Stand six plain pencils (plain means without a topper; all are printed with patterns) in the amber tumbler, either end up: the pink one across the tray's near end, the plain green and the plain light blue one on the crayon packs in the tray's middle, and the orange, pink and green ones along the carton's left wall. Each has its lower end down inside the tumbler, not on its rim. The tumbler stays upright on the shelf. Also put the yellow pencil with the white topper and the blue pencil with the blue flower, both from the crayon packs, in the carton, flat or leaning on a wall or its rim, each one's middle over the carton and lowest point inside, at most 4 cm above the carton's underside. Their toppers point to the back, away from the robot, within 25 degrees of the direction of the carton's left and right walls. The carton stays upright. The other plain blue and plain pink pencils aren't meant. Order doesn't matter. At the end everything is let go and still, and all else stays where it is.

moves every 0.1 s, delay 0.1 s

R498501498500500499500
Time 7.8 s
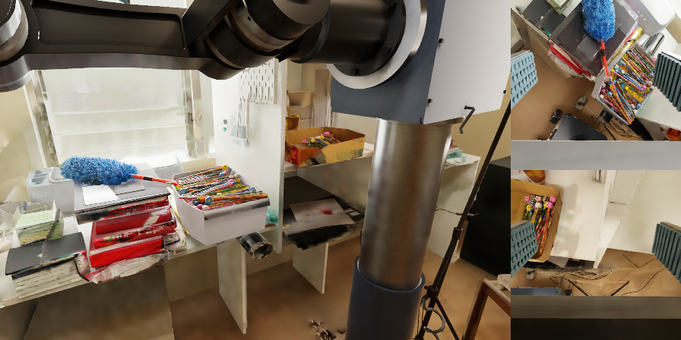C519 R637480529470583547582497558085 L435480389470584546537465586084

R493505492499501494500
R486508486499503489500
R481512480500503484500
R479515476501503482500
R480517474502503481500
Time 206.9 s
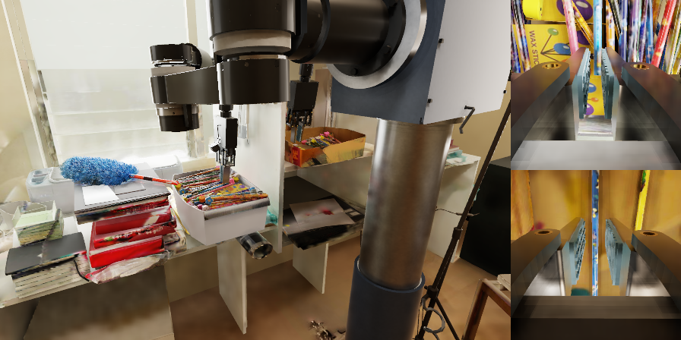C519 R537565515492599513588501547017 L474591480496600497449500586011

L497495500
hold
hold
hold
L504503499501499500495
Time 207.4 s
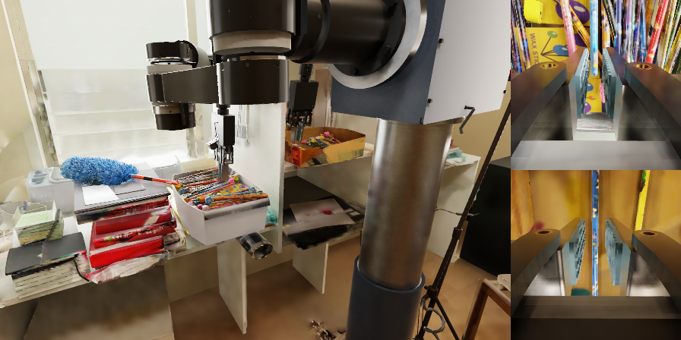C519 R537565515492599513588501547017 L472589480497600498449500586011

L508505498501499500495
L504508499500499500495
L501510500500500500496
L500507500
L500504500
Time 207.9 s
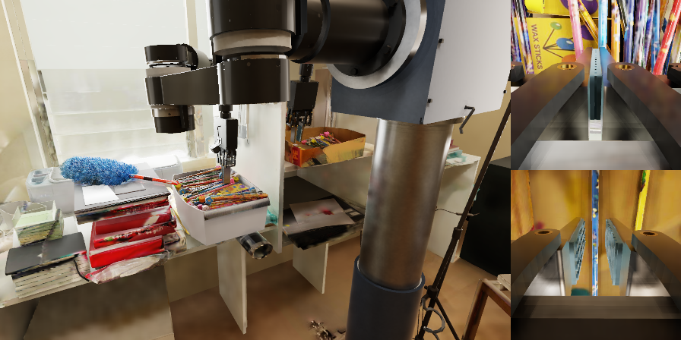C519 R537565515492599513588501547017 L475593479497600499448500586000

L500504500
L500504500500500500507
L500504500
L501503498
L502501497
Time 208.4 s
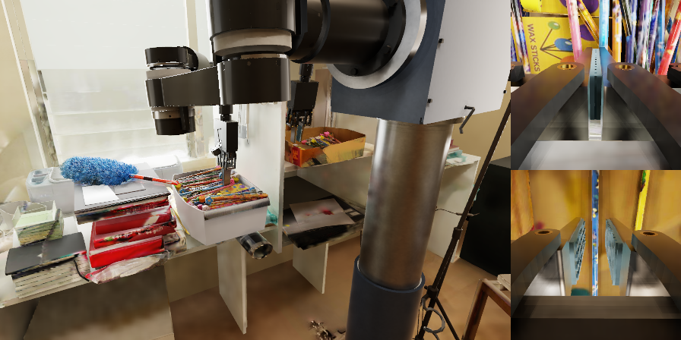C519 R537565515492599513588501547017 L475594479497600499449500586000

L502500497
L502500496
L501496497
L500491499
L498490501500500500514
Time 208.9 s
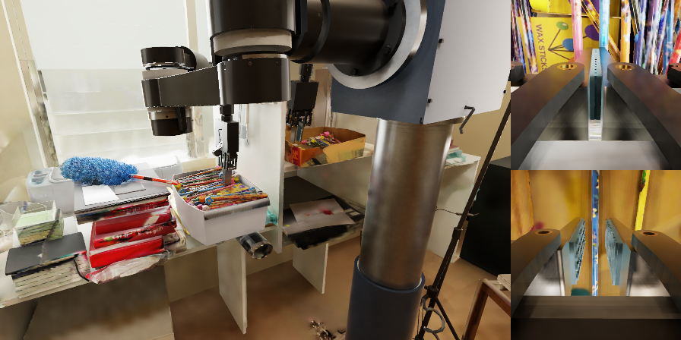C519 R537565515492599513588501547017 L475593478497600499449499586000

L496492501500500500512
L496492501500500500510
L496492501
L497495501
hold
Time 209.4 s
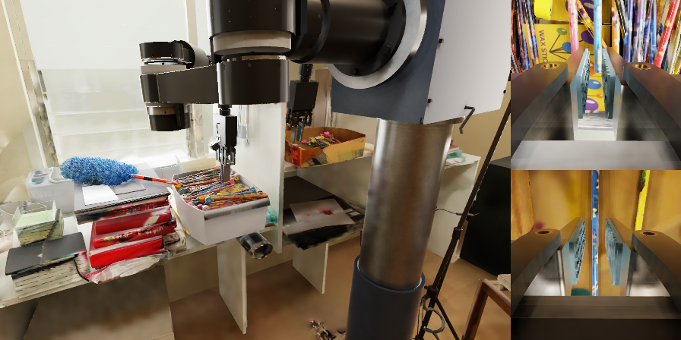C519 R537565515492599513588501547017 L474589478497600499449499586010

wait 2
L501503500
L501505500
L501506501500499501500
L501505501
L501503500
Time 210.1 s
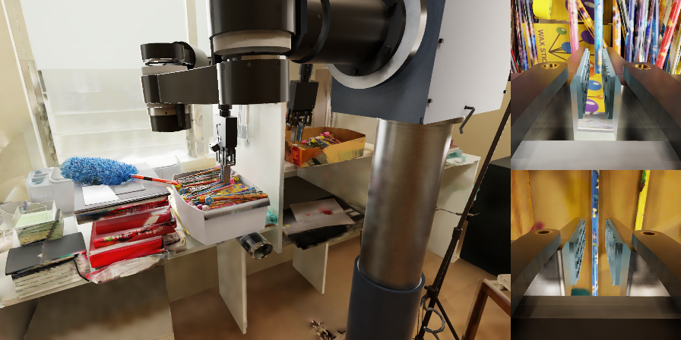C519 R537565515492599513588501547017 L475591478497600498448500586010

L500503500
L500504500
L500504500
L500504500
L501503500
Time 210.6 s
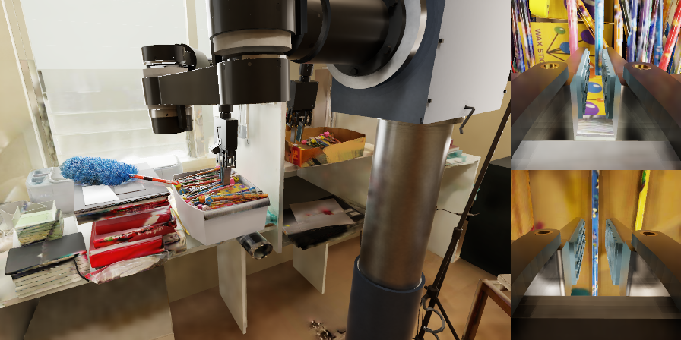C519 R537565515492599513588501547017 L474593478497600498448500586010

L500503500
L500502501
L500502500
L500502500
L500503500
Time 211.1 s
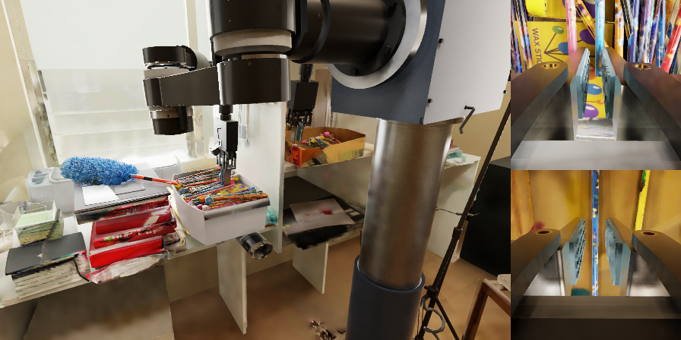C519 R537565515492599513588501547017 L475594478497600498448500585010

L500503500
L500502500
L500502500
L500503500
L500503500
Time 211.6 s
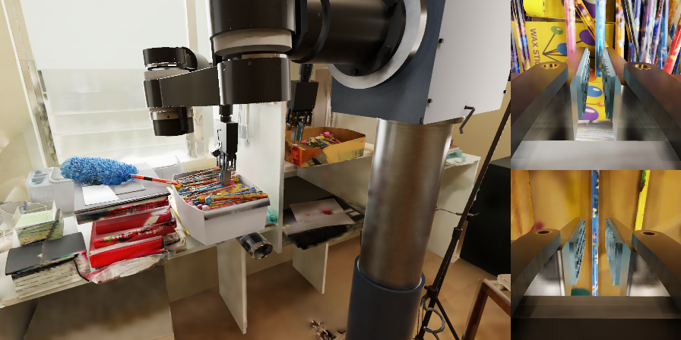C519 R537565515492599513588501547017 L475595478497600498448500585010

L500502500
L500502500
L500502500500500500495
L501501500500500500495
L501500500500500500495
